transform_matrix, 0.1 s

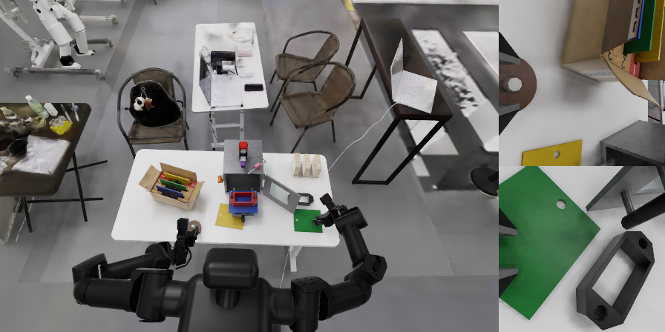R 477 -403 26, 22 45 -87, 69 -70 -19, 33. L 366 245 76, 76 0 -65, 0 -100 0, 40. Camera -106 -48 1380, 56 2 -83, 6 -100 2
right matrix: 0.688 0.692 0.217 0.477 0.558 -0.696 0.452 -0.403 0.464 -0.190 -0.865 0.026; gripper: 0.033
left matrix: 0.652 0.002 0.759 0.366 0.002 -1.000 0.001 0.245 0.759 0.001 -0.652 0.076; gripper: 0.040

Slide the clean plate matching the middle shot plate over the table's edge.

right matrix: 0.691 0.690 0.215 0.471 0.556 -0.698 0.450 -0.403 0.461 -0.192 -0.866 0.021; gripper: 0.032
left matrix: 0.652 0.002 0.758 0.366 0.002 -1.000 0.001 0.245 0.758 0.001 -0.652 0.075
